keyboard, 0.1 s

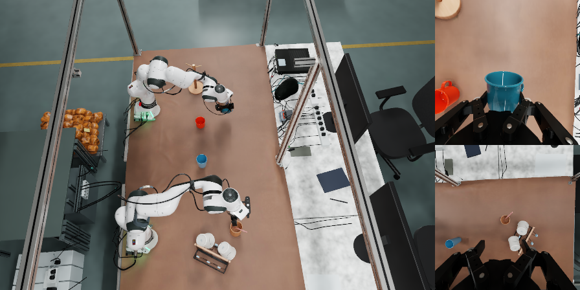R 92 1779 482, 11 99 2, 5 2 -100, 89. L 64 2135 1403, 16 98 15, 99 -17 5, 72. Camera 2271, 0 89 46, 100 0 0

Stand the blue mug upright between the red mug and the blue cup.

L> a6 f4 s12 i3 e3 l1 x40
